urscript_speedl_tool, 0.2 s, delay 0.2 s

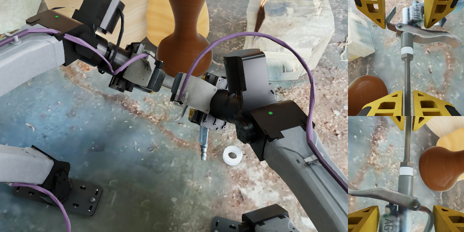R 53 542 355, -43 67 60, 32 -51 80, 48. L -36 533 391, 74 67 1, -38 43 -82, 5. Camera 708, 0 87 50, 100 0 0

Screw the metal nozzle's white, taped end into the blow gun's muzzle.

speedl(in_tool([-0.001, -0.002, 0.001, 0.00, -0.01, 0.02]), a=5) # right
rq_move(173) # right
speedl(in_tool([-0.008, 0.003, -0.013, 0.00, 0.00, 0.03]), a=5) # left
rq_move(255) # left
